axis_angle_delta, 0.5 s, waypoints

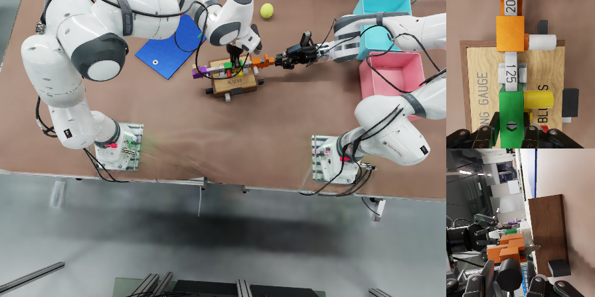R 398 -217 109, -25 97 0, -15 -4 -99, 42. L 347 -7 132, 0 1 -100, -97 -24 0, 28. Camera -246 9 1035, 22 1 -98, 6 -100 0

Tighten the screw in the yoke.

right position: 0.1 -0.2 0.0; rotation: 0.25 -0.97 0.00 59.5; gripper: 4.1
left position: 0.0 0.0 0.0; rotation: 0.41 0.71 -0.58 0.5; gripper: 0.0
